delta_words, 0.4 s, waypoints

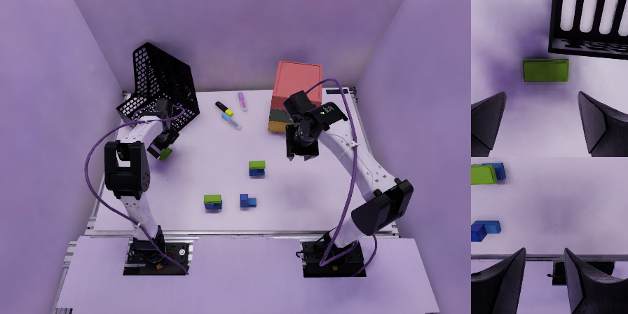R 187 737 446, 0 95 32, 100 0 0, 43. L -321 892 584, -41 88 25, 56 2 83, 82. Camera 952, -2 86 52, 100 2 0

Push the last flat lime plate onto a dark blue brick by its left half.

R right 0 tipaway 0 L left 9 down 40 away 11 tipaway 1 open 1
